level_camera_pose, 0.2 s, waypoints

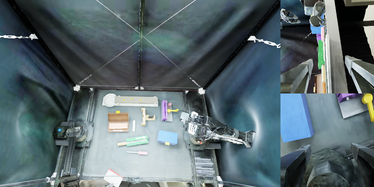R 332 1028 263, -37 92 15, 35 -2 94, 62. L -178 1239 -125, 86 0 52, 0 100 1, 51. Camera 1239, 1 90 44, 100 -2 0
R583757316463592515535498594062 L456810219586500552500600501051

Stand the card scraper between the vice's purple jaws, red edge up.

R583757316463591516535498594062 L456809219585500552500600500050
